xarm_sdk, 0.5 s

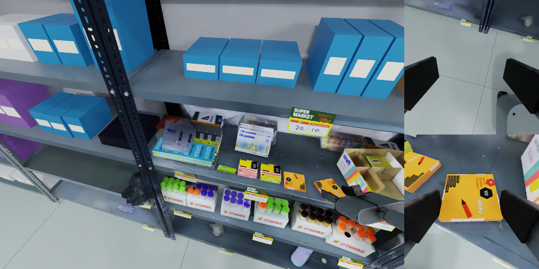R 673 -470 21, 77 16 -62, 21 -98 1, 77. L 418 406 -277, 43 0 -90, -1 -100 -1, 88. Base. Camera 260 2 680, 75 4 -67, 3 -100 -2
right.set_servo_cartesian([673.5, -469.5, 21.4, 179.3, -51.9, 12.5])
right.set_gripper_position(747)
left.set_servo_cartesian([418.4, 405.6, -277.0, -179.5, -25.6, -0.8])
left.set_gripper_position(846)
base.move(0.0, 0.0, 0.0)

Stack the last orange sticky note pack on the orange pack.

right.set_servo_cartesian([673.0, -467.9, 20.9, 179.6, -51.8, 12.3])
right.set_gripper_position(695)
left.set_servo_cartesian([418.5, 405.4, -277.1, -179.5, -25.5, -0.8])
